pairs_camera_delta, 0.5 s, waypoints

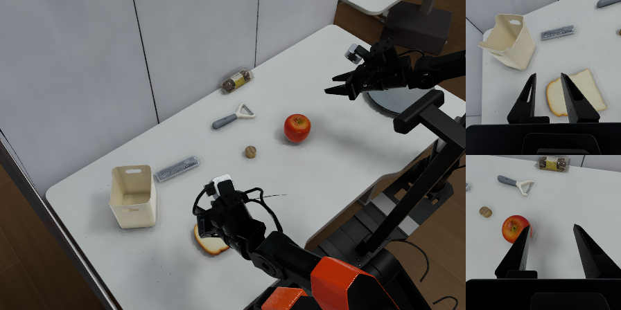R 279 -198 1193, -75 0 67, 52 -62 58, 59. L -60 115 946, -48 -26 84, 88 -22 43, 35. Camera 978, 0 -62 -79

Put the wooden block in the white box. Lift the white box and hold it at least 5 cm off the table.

R: position x=-159 y=+109 z=-10 rotation rx=-6.9 ry=+7.4 rz=-21.6 grip=-1 | L: position x=-104 y=-37 z=+29 rotation rx=-12.5 ry=+16.8 rz=+7.1 grip=-1
